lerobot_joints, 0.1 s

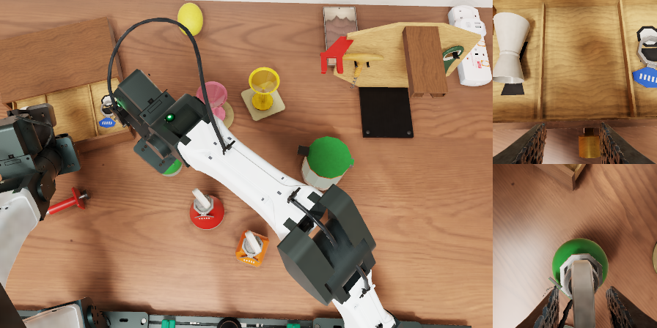R joints 49 123 109 -53 -2 -5, 333 139 128, 23 31 -92, 81 -59 0, 32. L joints 15 82 38 -5 1 0, 344 353 83, 62 19 -76, 27 -96 -1, 39. Camera 47 -26 869, 32 1 -95, 3 -100 0
{"right_j1.pos": 49.4, "right_j2.pos": 123.2, "right_j3.pos": 108.9, "right_j4.pos": -53.1, "right_j5.pos": -2.1, "right_j6.pos": -4.6, "right_grip.pos": 34, "left_j1.pos": 15.3, "left_j2.pos": 81.9, "left_j3.pos": 37.6, "left_j4.pos": -5.4, "left_j5.pos": 0.7, "left_j6.pos": 0.4, "left_grip.pos": 40}

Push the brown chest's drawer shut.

{"right_j1.pos": 49.3, "right_j2.pos": 122.3, "right_j3.pos": 115.2, "right_j4.pos": -58.4, "right_j5.pos": -1.6, "right_j6.pos": -4.8, "right_grip.pos": 35, "left_j1.pos": 11.4, "left_j2.pos": 76.8, "left_j3.pos": 26.2, "left_j4.pos": 4.5, "left_j5.pos": -2.5, "left_j6.pos": -3.9, "left_grip.pos": 53}
